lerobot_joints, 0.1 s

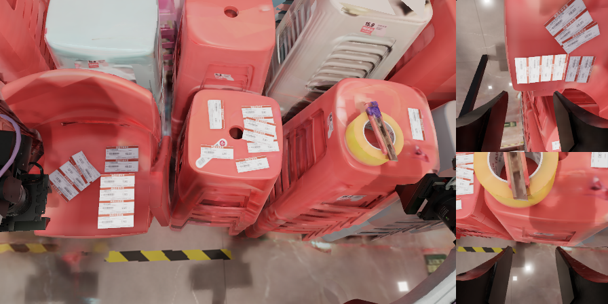R joints -60 105 111 -60 -46 -43, 304 -565 316, 83 2 -56, -1 -100 -4, 53. L joints -4 94 87 -78 -10 -94, 312 228 211, 11 17 -98, 99 1 11, 54. Camera 141 -26 975, 35 -18 -92, -7 -98 17
{"right_j1.pos": -60.1, "right_j2.pos": 104.9, "right_j3.pos": 110.8, "right_j4.pos": -60.4, "right_j5.pos": -46.3, "right_j6.pos": -42.6, "right_grip.pos": 61, "left_j1.pos": -3.5, "left_j2.pos": 93.6, "left_j3.pos": 87.4, "left_j4.pos": -78.3, "left_j5.pos": -10.4, "left_j6.pos": -94.1, "left_grip.pos": 62}

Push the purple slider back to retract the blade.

{"right_j1.pos": -60.2, "right_j2.pos": 102.8, "right_j3.pos": 112.3, "right_j4.pos": -62.9, "right_j5.pos": -48.4, "right_j6.pos": -44.0, "right_grip.pos": 62, "left_j1.pos": -3.5, "left_j2.pos": 93.6, "left_j3.pos": 87.4, "left_j4.pos": -78.3, "left_j5.pos": -10.4, "left_j6.pos": -94.1, "left_grip.pos": 62}
